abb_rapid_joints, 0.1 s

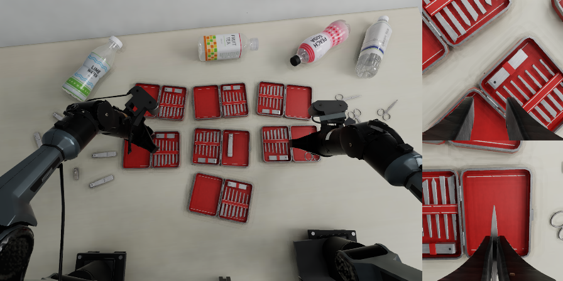R joints 5 90 -42 -1 38 11, 275 -284 70, 18 -1 -98, -10 -100 0, 5. L joints -10 110 -66 -16 43 44, 354 161 61, 10 -24 -97, -75 -65 8, 28. Camera 156 -4 702, 24 -1 -97, -9 -100 -1
T_ROB_R: MoveAbsJ [4.7,89.7,-42.1,-1.1,37.9,11.1], vmax, fine, tool0;
T_ROB_R: g_MoveTo 5.1;
T_ROB_L: MoveAbsJ [-9.6,110.2,-66.3,-16.0,43.4,43.8], vmax, fine, tool0;
T_ROB_L: g_MoveTo 27.6;

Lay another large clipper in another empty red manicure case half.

T_ROB_R: MoveAbsJ [14.4,91.3,-45.1,-5.2,38.9,25.2], vmax, fine, tool0;
T_ROB_R: g_MoveTo 0.0;
T_ROB_L: MoveAbsJ [-2.5,109.8,-65.9,-20.7,45.4,60.2], vmax, fine, tool0;
T_ROB_L: g_MoveTo 27.9;
